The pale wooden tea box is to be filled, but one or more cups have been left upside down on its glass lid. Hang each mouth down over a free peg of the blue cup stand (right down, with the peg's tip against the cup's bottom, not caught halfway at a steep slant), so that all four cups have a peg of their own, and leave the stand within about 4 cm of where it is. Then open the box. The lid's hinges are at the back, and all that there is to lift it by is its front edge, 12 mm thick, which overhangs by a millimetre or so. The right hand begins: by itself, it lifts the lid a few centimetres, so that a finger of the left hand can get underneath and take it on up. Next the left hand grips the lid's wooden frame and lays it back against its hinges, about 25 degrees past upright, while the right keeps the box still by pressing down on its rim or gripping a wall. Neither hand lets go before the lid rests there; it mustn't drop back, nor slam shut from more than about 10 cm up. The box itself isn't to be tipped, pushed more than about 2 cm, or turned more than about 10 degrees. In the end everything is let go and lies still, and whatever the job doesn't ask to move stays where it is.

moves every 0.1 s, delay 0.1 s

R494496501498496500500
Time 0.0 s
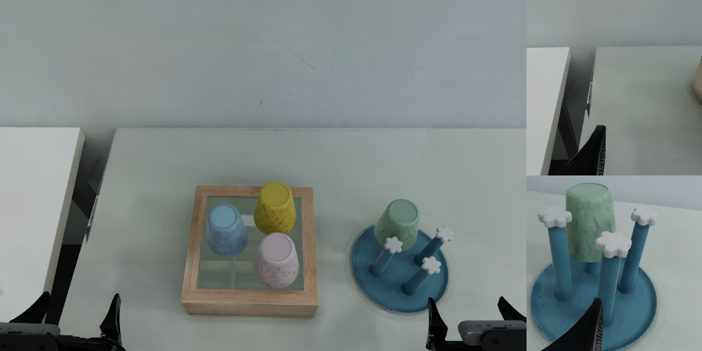C557 R578659292506540592600491498100 L429651293501534594600505498100

R487493502496493501500
R476486504493487502500
R468481506491482502500
R461478507490479501500
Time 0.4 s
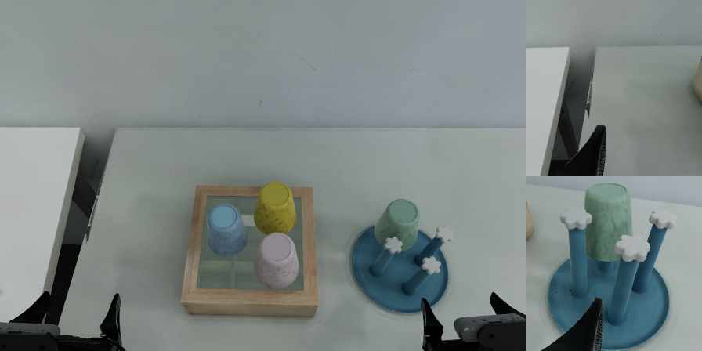C557 R575658292499544590600493505100 L429651293501534594600505498100

R459479508489478500500
R472485506493485499500
R470488505492486499500
R467488506491485499500
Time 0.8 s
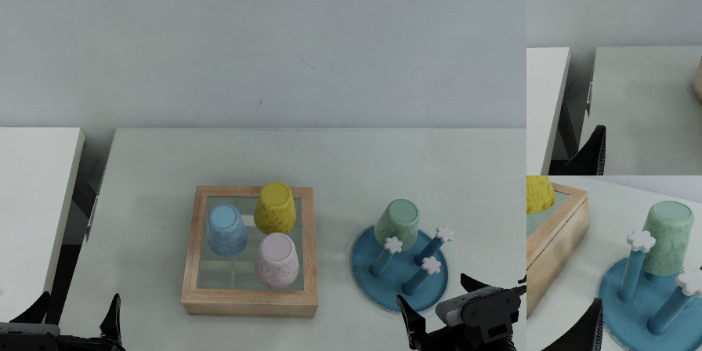C557 R562651295478553582596496528100 L429651293501534594600505498100

R470489505492487499500
R467489506492488498500
R464490506491487497500
R466490506492488497500
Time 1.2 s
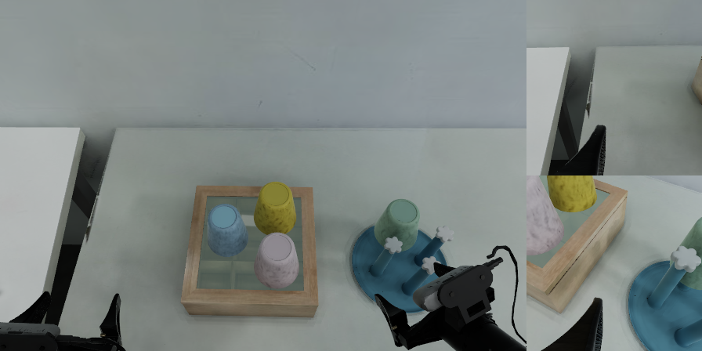C557 R551648296465562571589499545100 L429651293501534594600505498100

R465489508493488496495
R462490507492488495495
R458490507491487495500
R457491507491488494500
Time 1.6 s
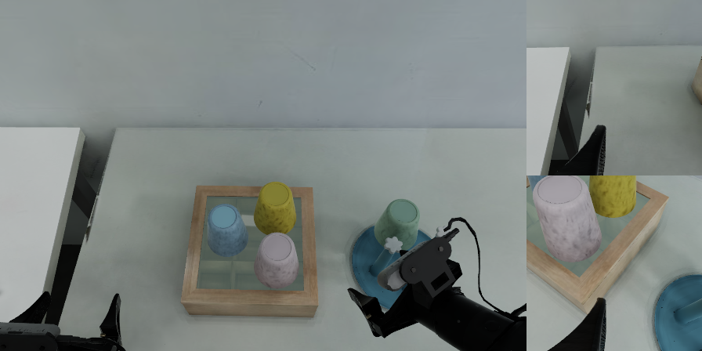C557 R539644298459569559582499557095 L429651293501534594600505498100

R457491508492489494500
R458492507493490494500
R468494506495492496500
R473496505495494496500
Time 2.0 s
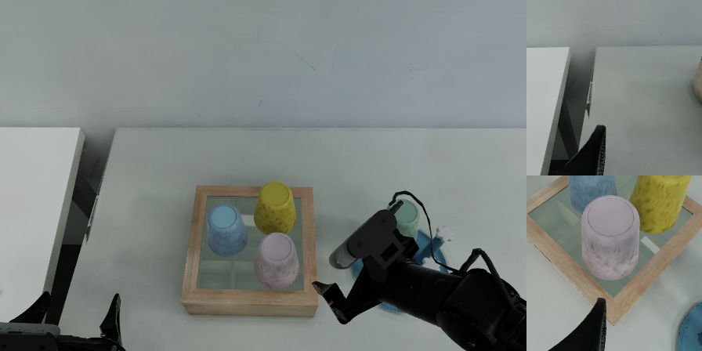C557 R525642301457577547574500567095 L429651293501534594600505498100

R476497504496495496500
R477497503497495496500
R480498503497496497500
R484498503498497498500
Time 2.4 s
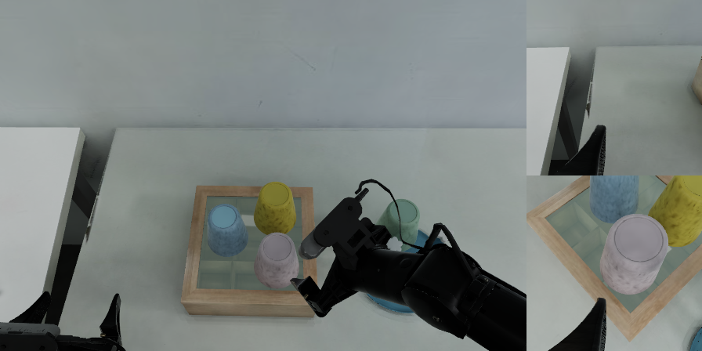C557 R518641302457580541570501571095 L429651293501534594600505498100

R487498503498498498500
R489499502499498498500
R489499502499498498500
R490499502498498498500
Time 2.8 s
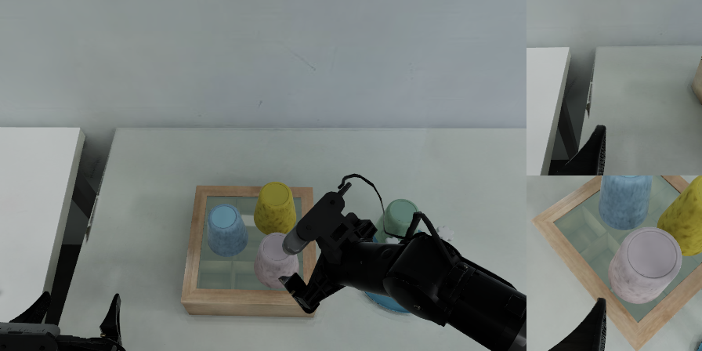C557 R514640303458582539568501573095 L429651293501534594600505498100

R490499503
R493499502
R495500501
R497500501
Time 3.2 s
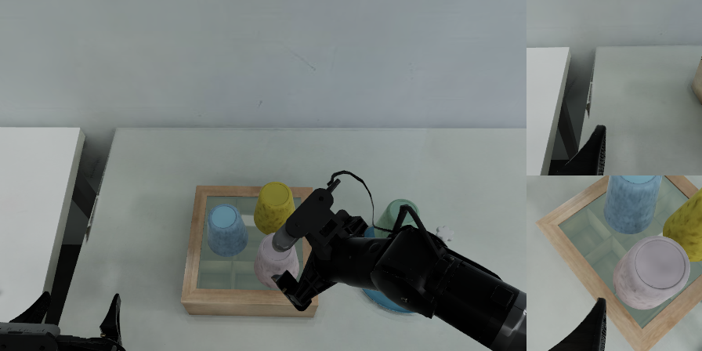C557 R511640304458583537567500574095 L429651293501534594600505498100

R498500501
hold
hold
hold
hold
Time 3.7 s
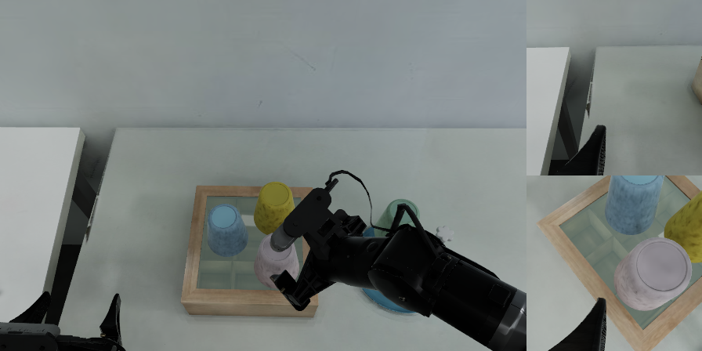C557 R511640304458583537567501574095 L429651293501534594600505498100

hold
hold
R495507504
R491514507
R484523512500499500490
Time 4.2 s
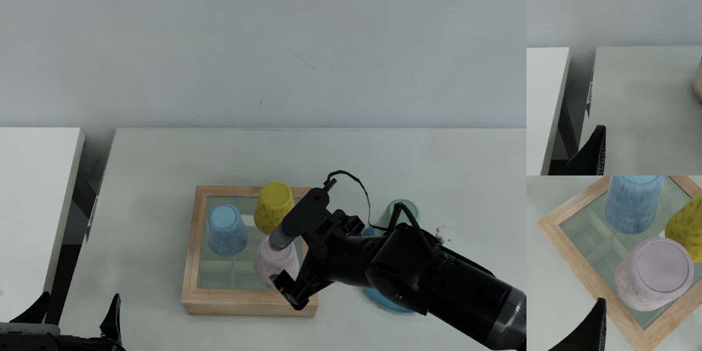C557 R511641304459584536567501574095 L429651293501534594600505498100

R480529516501499501490
R481529515501499501489
R484527513501500501493
R491516507501500501464
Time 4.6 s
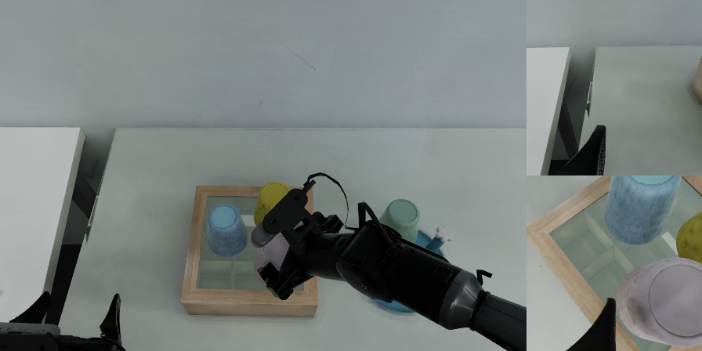C557 R504650309459584536567501574082 L429651293501534594600505498100

R496508503501500501467
R500503501501500500481
R501502500501500500486
R501502500501499500486
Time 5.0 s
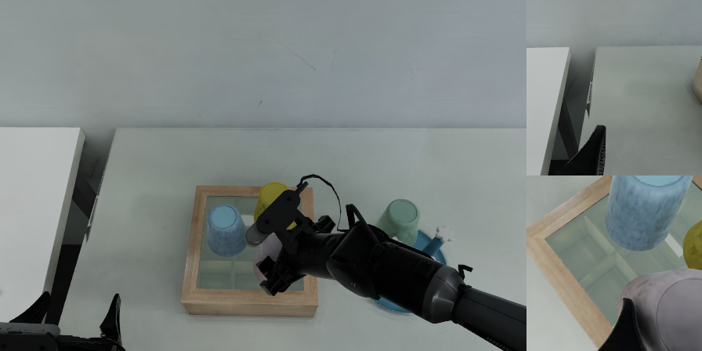C557 R503652310459584536567501574062 L429651293501534594600505498100

R501502500501499500486
R503494500501500500490
R505486500
R515473501500505499490
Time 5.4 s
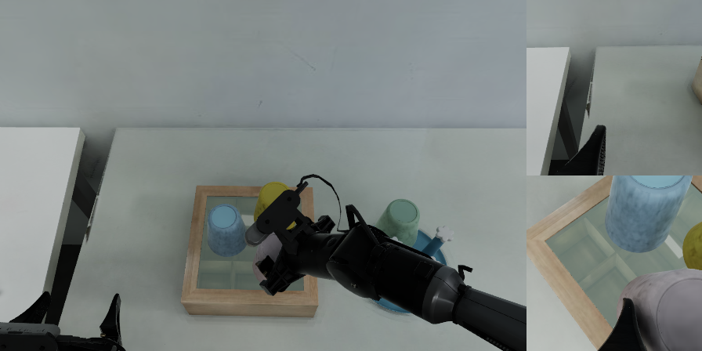C557 R503652310458583536567501574062 L429651293501534594600505498100

R524459502500509500490
R534459505501514501490
R540465506501516501490
R541473506501516500490
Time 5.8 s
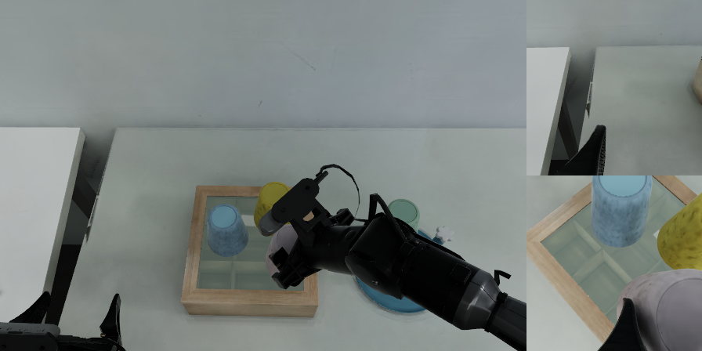C557 R510643310462584540573501568062 L429651293501534594600505498100

R543480506501516500490
R546484506501516500490
R548487505500517500490
R549492504500517500490
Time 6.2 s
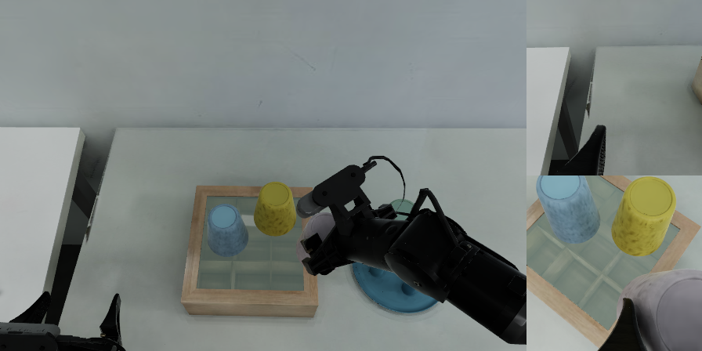C557 R523637312469583546584500555062 L429651293501534594600505498100

R550495504500517500490
R547497504500515500490
R534497502500511499490
R528498501500509499490
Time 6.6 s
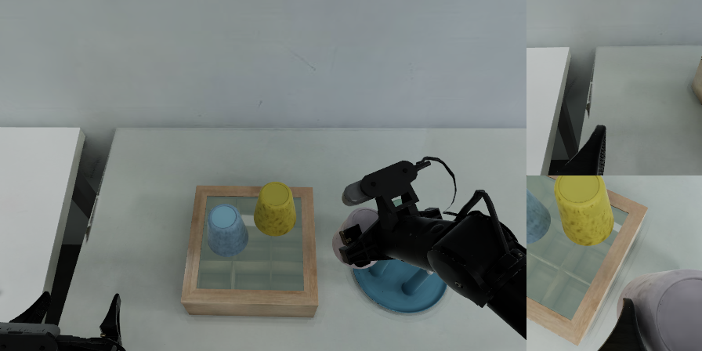C557 R537636313478583551592501539062 L429651293501534594600505498100

R525500500500508500490
R526500501500508500490
R522500501500507500490
R517499500500506500490
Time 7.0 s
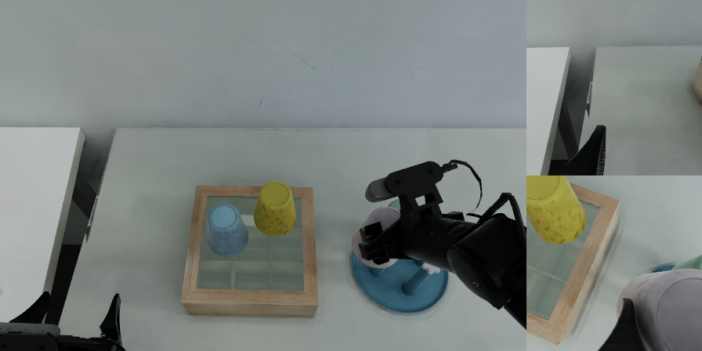C557 R545636313483583552595500531062 L429651293501534594600505498100

R514499499500505500490
R513499499500504500490
R513499499500504500490
R513499500500504500490
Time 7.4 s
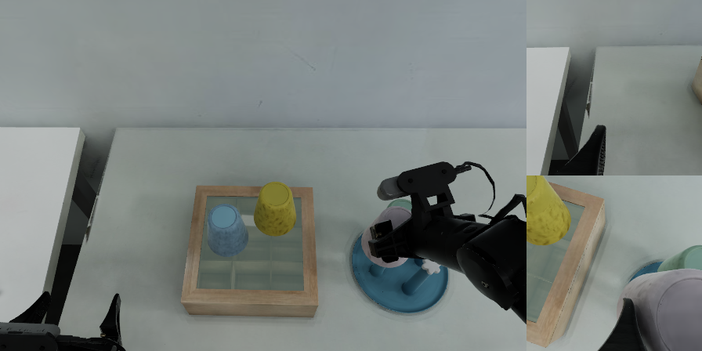C557 R548637314485583553596500526062 L429651293501534594600505498100

R511499499500504500490
R508499499
R505498498
R504498499
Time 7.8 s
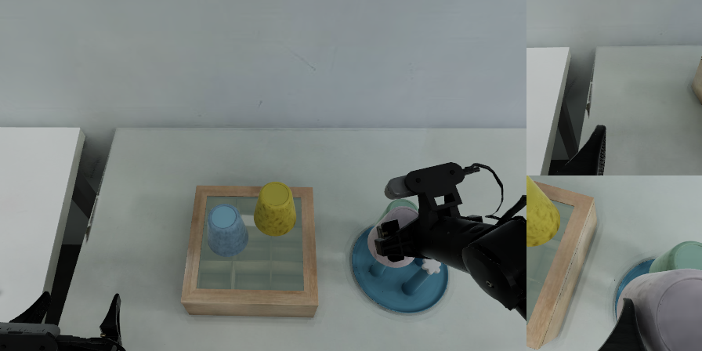C557 R551637314487584553597500524062 L429651293501534594600505498100

R504497499
R504498499
R503497499
R502498499
R501499499
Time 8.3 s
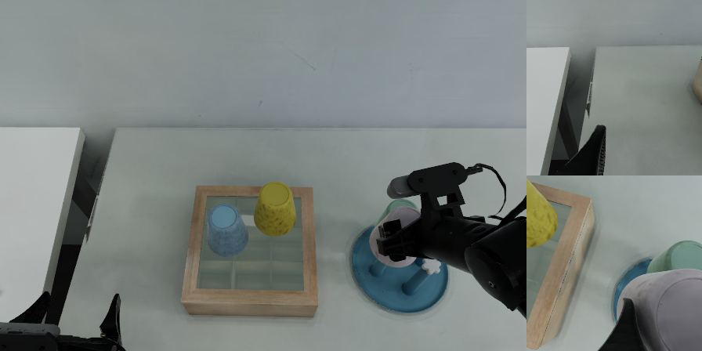C557 R551637314487583554597500523062 L429651293501534594600505498100

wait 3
R500504500
R500508500
R500521500
R499532501
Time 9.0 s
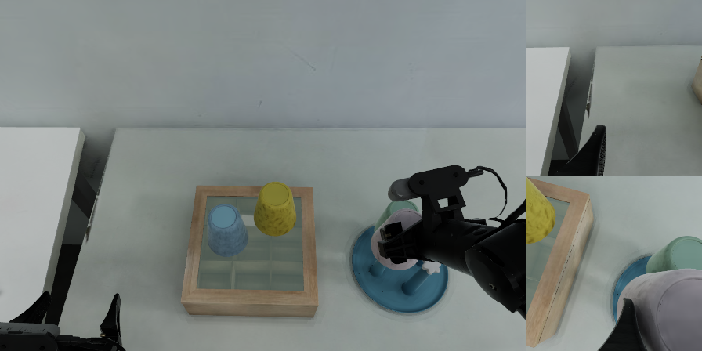C557 R552638313488584553597500523062 L429651293501534594600505498100

R499539502
R499542503502499501490
R499540504
R499538505
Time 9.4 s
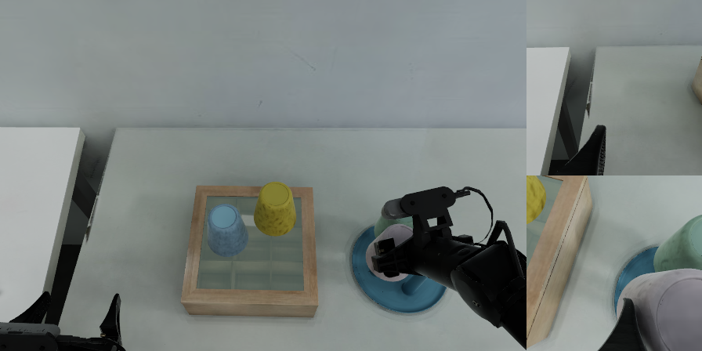C557 R552651312487584553597501523062 L429651293501534594600505498100

R499532505
R499529505
R499518504501499499514
R499510502501499499510
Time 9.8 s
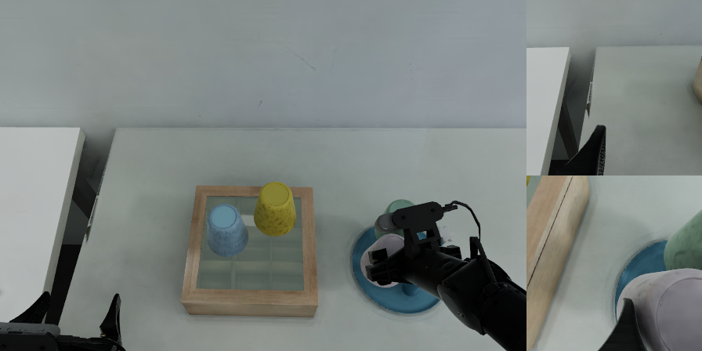C557 R552660313486583554597501523063 L429651293501534594600505498100

R500507500499499499507
R500507499
R500507498
R500506498
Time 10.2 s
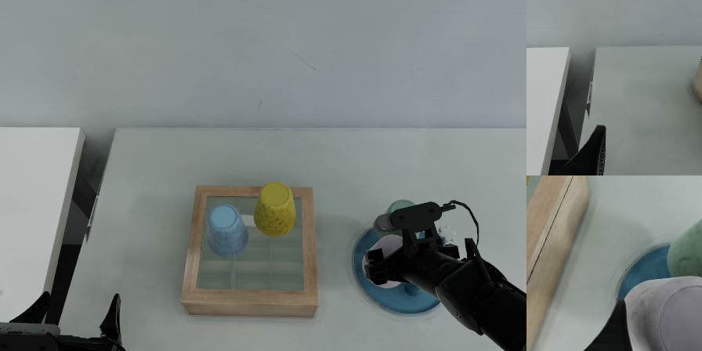C557 R552661314486582555597500524072 L429651293501534594600505498100

R501496496
R502486494
R503467491
R503449490
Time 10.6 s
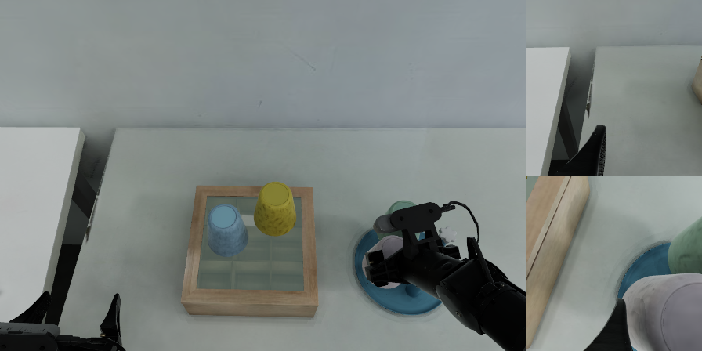C557 R552660313487584553597500524072 L429651293501534594600505498100

R501458493
R499475496
R498490498
R498493500
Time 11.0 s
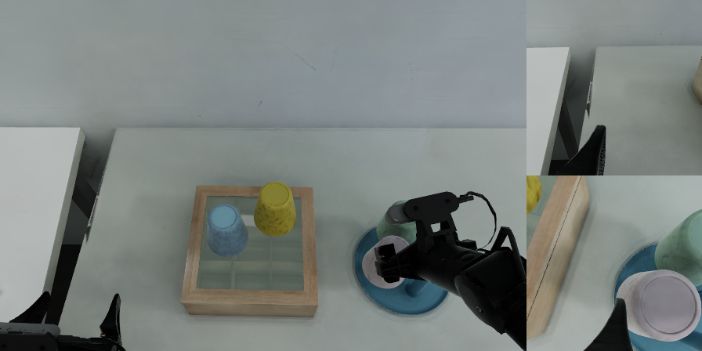C557 R553650311488584553597500522072 L429651293501534594600505498100

R497492501
R497492501
R497493501
R498496500
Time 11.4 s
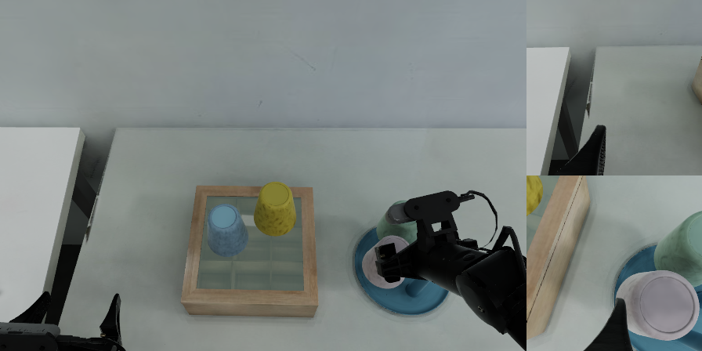C557 R553649311487584553597500523072 L429651293501534594600505498100

R499498500
hold
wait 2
R492493503501498500500
R483486506500495500500
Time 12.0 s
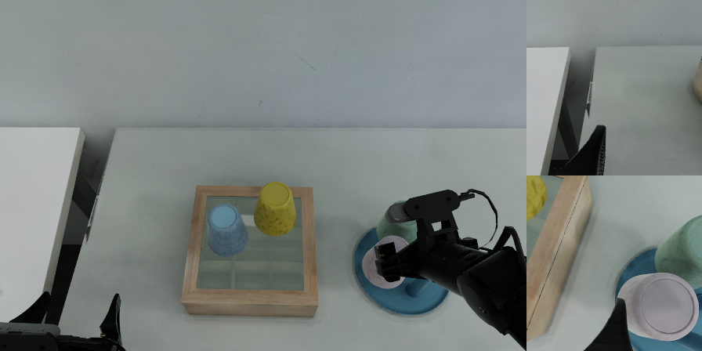C557 R553648311487583554597500524072 L429651293501534594600505498100

R472482510500492500500
R467483512499490500500
R465485513499489499500
R463488513498489499500
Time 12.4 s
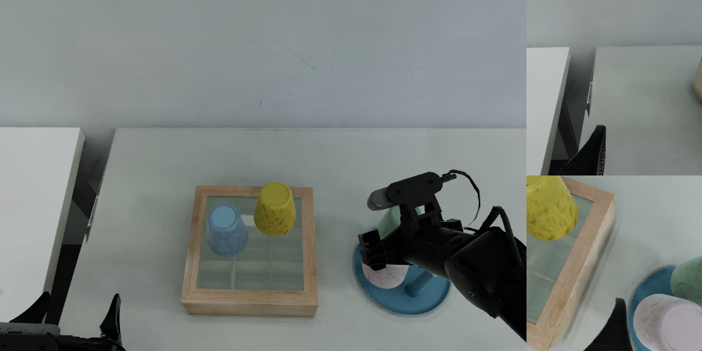C557 R544641314481582554594500533072 L429651293501534594600505498100

R461490514498489499500
R460493514499489499500
R459496514499489499505
R459499514499489499505
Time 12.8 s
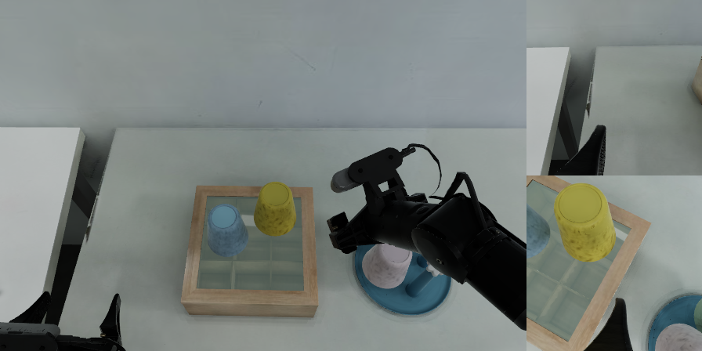C557 R533637319475583551590500543072 L429651293501534594600505498100

R461501514499489499500
R473503510499492499500
R477505508499494499518
R479506507499495499518
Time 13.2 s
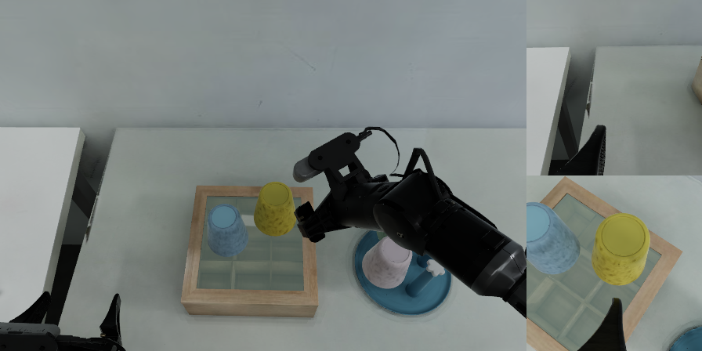C557 R520636324470583547584500554080 L429651293501534594600505498100

R480506507499495500510
R482505506499495500500
R485504506499496500500
R487504506500497500500
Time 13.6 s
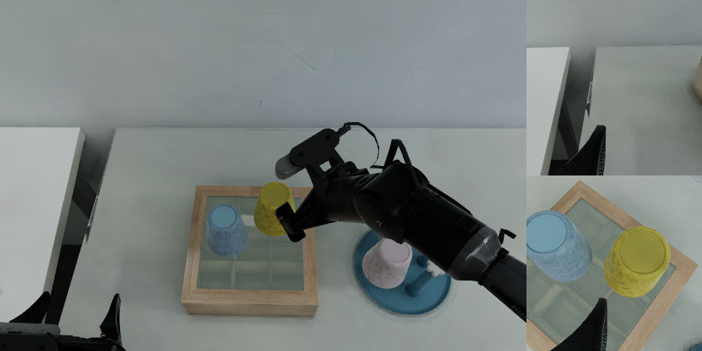C557 R515637325468583545581500558094 L429651293501534594600505498100

R489504505
R490505504500497500500
R490504505
R490503505
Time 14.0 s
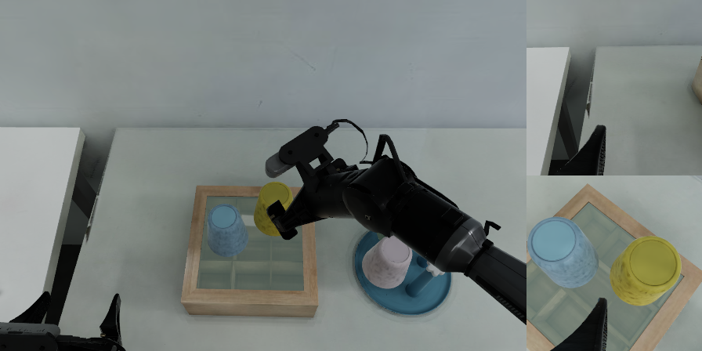C557 R511637327466584543579500561094 L429651293501534594600505498100

R492503504
R495502503
R497502503
R498502503
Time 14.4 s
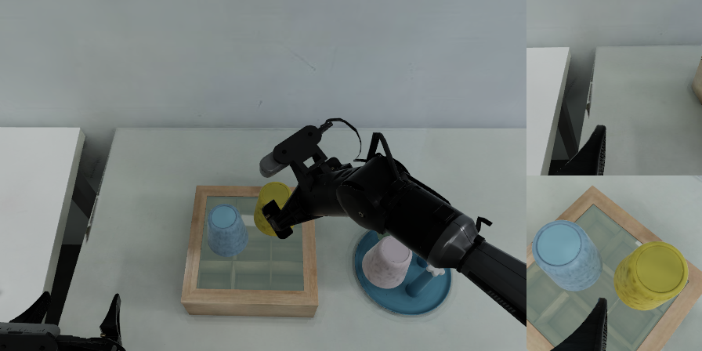C557 R509638327466584543578500562094 L429651293501534594600505498100

R498502503
R498503503
R498502502
R499501501
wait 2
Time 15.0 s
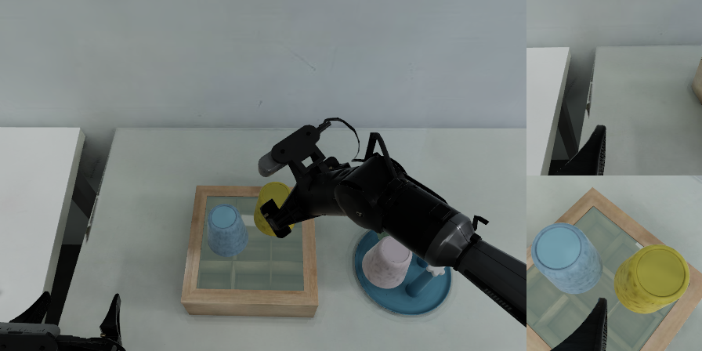C557 R509638328465583543578500562094 L429651293501534594600505498100

hold
R497509504
R493517508
R489528512500499500492
R487536515499499499492
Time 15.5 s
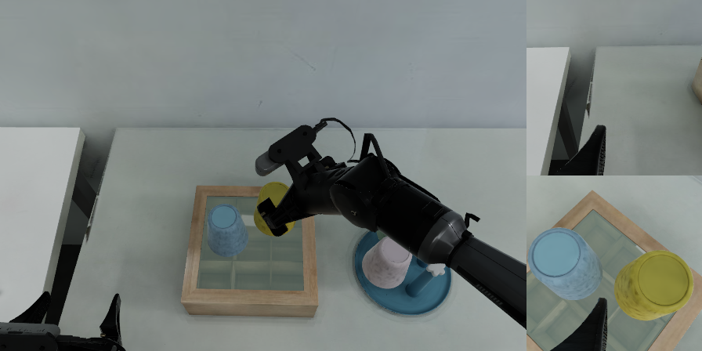C557 R507640330465583544578500562092 L429651293501534594600505498100

R490530511499499499495
R491526509499500499493
R492522509500499500493
R495516506500500500464
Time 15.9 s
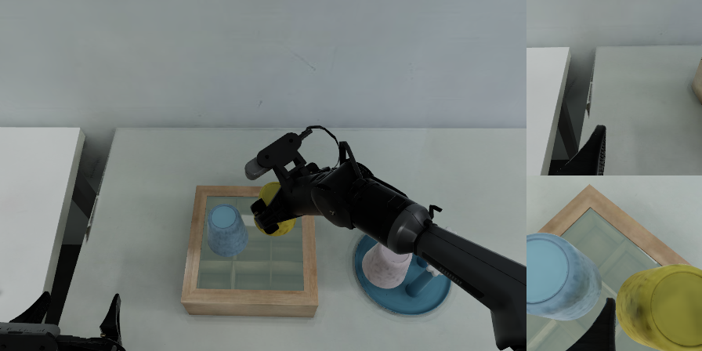C557 R504649333465583543578500562084 L429651293501534594600505498100

R498509503500500500467
R500504499500500499481
R501503498499500499486
R501504498499500499486
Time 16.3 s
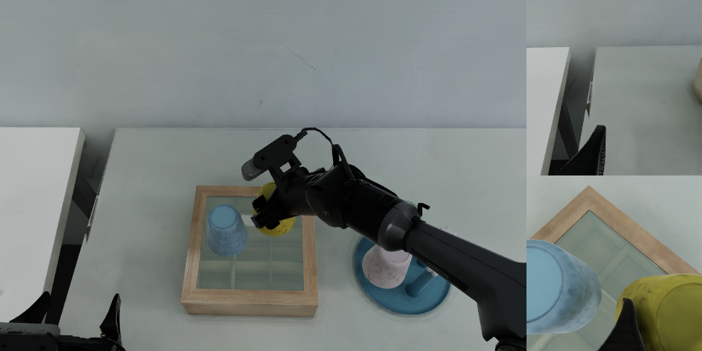C557 R502652335465583543578501563062 L429651293501534594600505498100

R502504499499500499486
R504495498
R506488498
R518475496499503499490
R528463495500506500490
R538461495501509501490
R542465496502510501490
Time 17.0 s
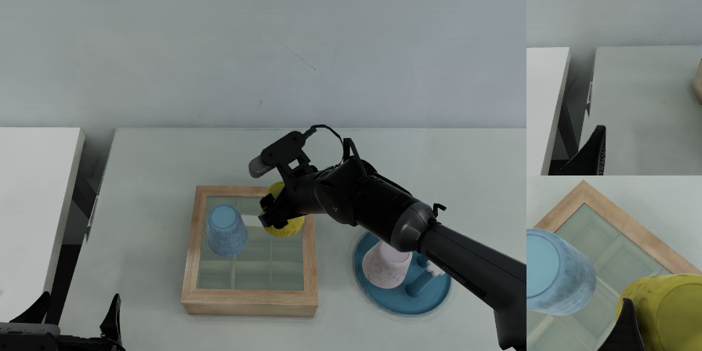C557 R506649333467585542579501561062 L429651293501534594600505498100

R545473495501510500490
R533485496500507499490
R534489495500507499490
R539490495501508499490
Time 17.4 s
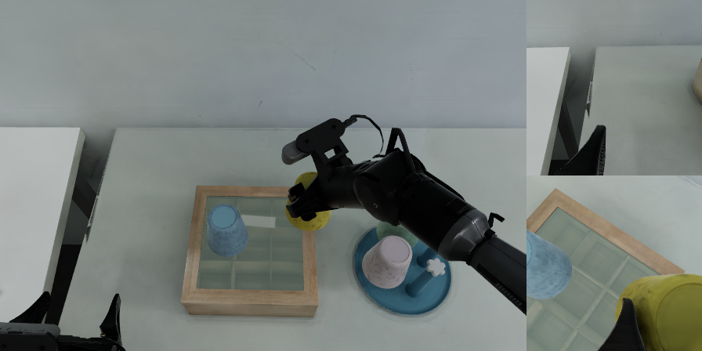C557 R518639332470584546585501552062 L429651293501534594600505498100

R547489494501509499490
R536490495501507499490
R536492495501507499490
R538494493500508500490
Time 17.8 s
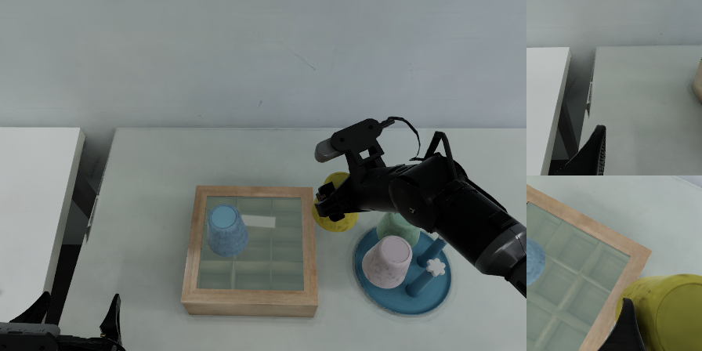C557 R529637330475583549590501544062 L429651293501534594600505498100

R546494492500509500490
R535495493500506500490
R534495493500506500490
R537495492500507500490
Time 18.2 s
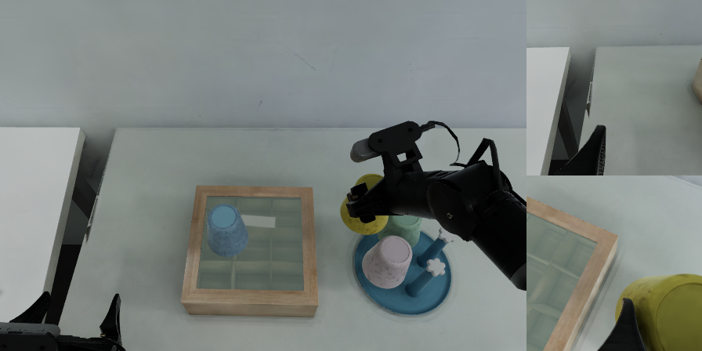C557 R542636328479583551593501536062 L429651293501534594600505498100

R544495491500508500490
R533496492500506500490
R532498492500506500490
R536499491500506500490
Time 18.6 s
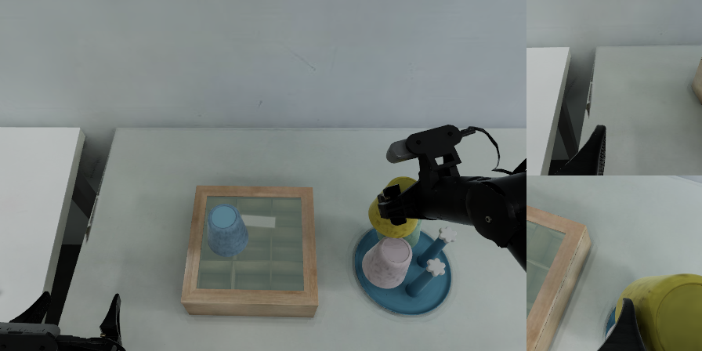C557 R553635326484583553596501528062 L429651293501534594600505498100

R541499491500507500490
R531499492501505500490
R526499493501505500490
R523500493501504500490
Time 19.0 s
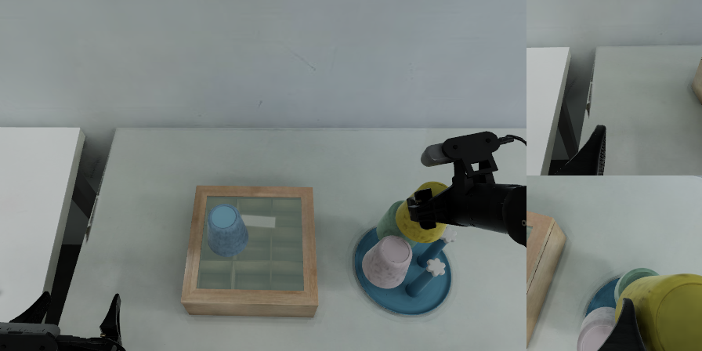C557 R565635324488584554598501521062 L429651293501534594600505498100

R522499494501504500490
R518499495500503500490
R515499495500503500490
R512499495
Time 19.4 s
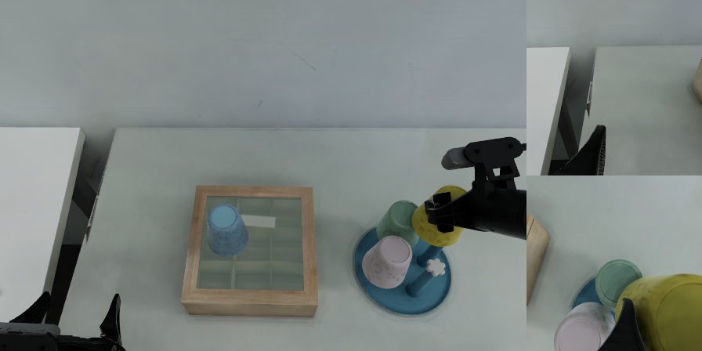C557 R571636323491583554599500516062 L429651293501534594600505498100

R510499495
R509499496501501500490
R509499496
R509499496501502501490
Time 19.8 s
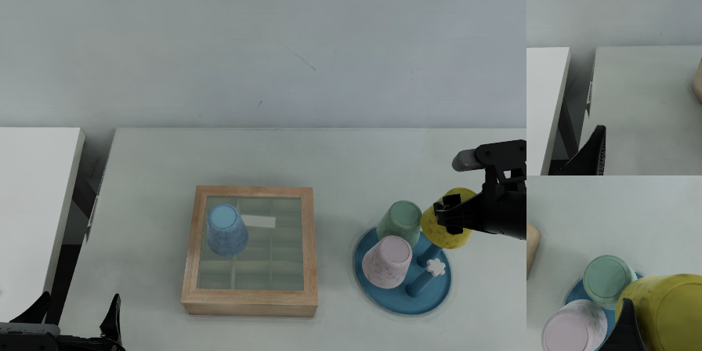C557 R575637322492584554599500514062 L429651293501534594600505498100

R507497497
R504497498
R501497498
R501497498
